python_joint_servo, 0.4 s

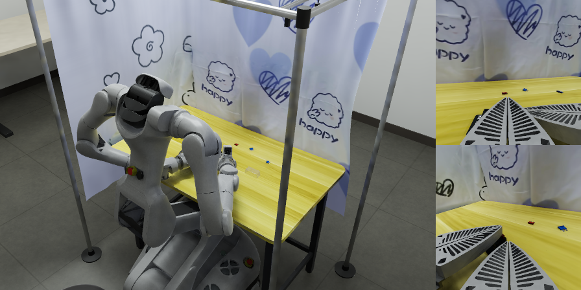R joints -89 -24 -25 -118 15 -21 10, 467 67 19, 68 65 -34, 66 -75 -10, 0. L joints 89 43 44 -112 -19 -17 41, 472 103 42, 98 -17 -12, -17 -99 0, 0. Camera -849 -995 1239, 63 53 -56, 64 -77 0
right.servo_j([-1.547, -0.427, -0.441, -2.064, 0.257, -0.366, 0.170])
right.gripper.move(0.000)
left.servo_j([1.560, 0.751, 0.776, -1.952, -0.336, -0.301, 0.716])
left.gripper.move(0.000)

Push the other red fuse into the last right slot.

left.servo_j([1.571, 0.767, 0.768, -1.992, -0.338, -0.277, 0.726])
